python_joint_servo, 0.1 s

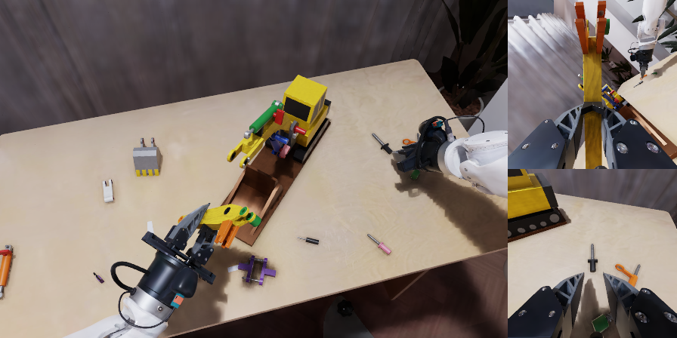R joints 0 -27 -47 -75 98 1 6, 529 -409 44, 66 17 -73, 26 -96 1, 31. L joints 52 -26 3 -109 3 -20 43, 396 71 190, 71 -69 15, -43 -59 -69, 20. Camera 84 62 819, 52 -12 -84, -23 -97 0
right.servo_j([0.002, -0.469, -0.821, -1.307, 1.711, 0.019, 0.110])
right.gripper.move(0.031)
left.servo_j([0.911, -0.447, 0.049, -1.906, 0.047, -0.348, 0.757])
left.gripper.move(0.020)

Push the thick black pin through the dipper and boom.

right.gripper.move(0.030)
left.servo_j([0.917, -0.458, 0.046, -1.867, -0.067, -0.498, 0.724])
left.gripper.move(0.000)
